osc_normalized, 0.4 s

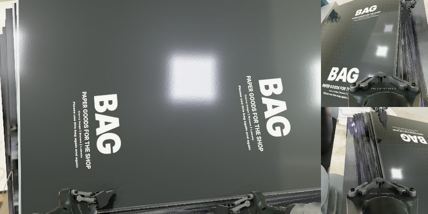R 170 -71 9, 30 65 -70, 95 -16 25, 0. L 225 116 38, 37 -58 -72, -92 -14 -36, 0. Camera 101 38 935, 30 -4 -95, -14 -99 0

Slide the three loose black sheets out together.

[0.046, -0.005, -0.004, 0.000, 0.000, 0.000, 1.00, 0.000, 0.000, 0.000, 0.000, 0.000, 0.000, 1.00]
